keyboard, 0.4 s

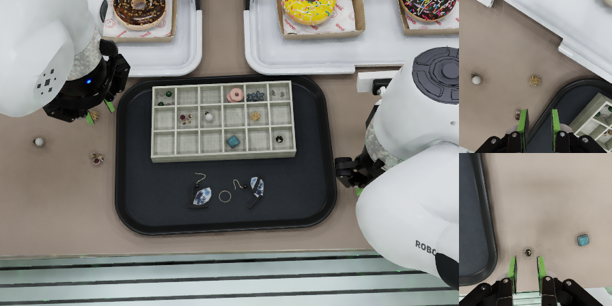R 207 822 270, 0 100 -1, 100 0 1, 29. L -209 803 388, 0 100 -1, 82 1 57, 29. Camera 866, -1 93 37, 100 1 0

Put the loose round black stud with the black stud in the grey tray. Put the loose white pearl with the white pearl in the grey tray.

L> a54 f1 s12 q4
